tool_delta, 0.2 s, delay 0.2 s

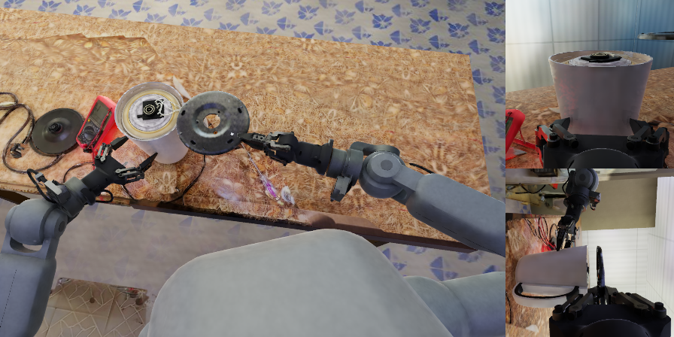R -22 606 314, -96 3 29, -2 -100 2, 13. L -282 721 353, 56 26 78, 81 0 -58, 89. Camera 842, 0 93 37, 100 0 0

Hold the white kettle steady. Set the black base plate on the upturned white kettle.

R501510550499500499487 L500500500500500500500
